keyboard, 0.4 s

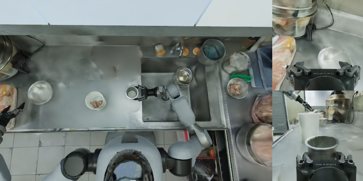R -4 1099 218, -96 26 -1, -1 0 100, 71. L -704 992 126, -1 62 78, 96 -21 18, 101. Camera 1147, 3 98 21, 100 -3 0

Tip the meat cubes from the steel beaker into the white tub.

R> f14 w1 x34
